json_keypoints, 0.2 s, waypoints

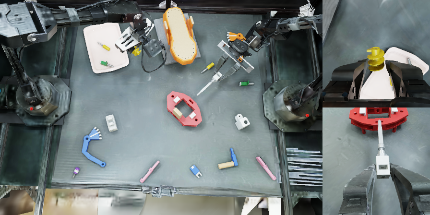R 97 -189 62, -61 62 -49, 71 70 -1, 20. L 200 130 75, -3 9 -100, -74 67 8, 30. Camera -284 22 937, 28 0 -96, 2 -100 1
{"right": {"points": [170.1, -263.4, 121.8, 82.3, -203.3, 62.7, 110.8, -175.4, 62.2]}, "left": {"points": [203.5, 119.3, 194.5, 181.9, 146.9, 77.0, 218.9, 113.1, 73.0]}}

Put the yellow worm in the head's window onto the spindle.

{"right": {"points": [170.0, -263.3, 121.8, 89.4, -196.3, 62.5, 103.7, -182.3, 62.3]}, "left": {"points": [177.9, 92.2, 198.6, 169.1, 111.6, 80.1, 180.8, 95.5, 78.3]}}
